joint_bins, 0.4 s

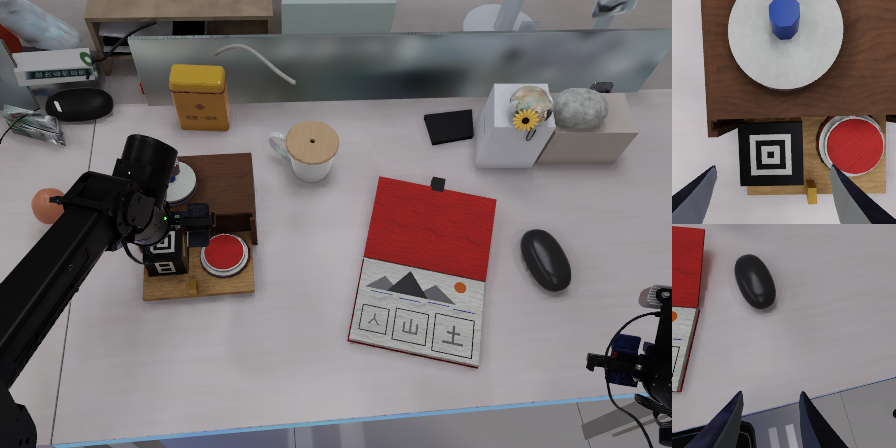R joints -38 55 51 -49 -18 -22, 233 -430 170, 63 -14 -77, -21 -98 0, 39. L joints -14 113 98 -53 -8 -17, 453 194 110, 38 2 -93, 2 -100 -2, 80. Camera 30 15 865, 49 -9 -86, -7 -100 7

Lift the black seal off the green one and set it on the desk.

128 128 128 128 128 128 117 129 129 127 120 132 127 233
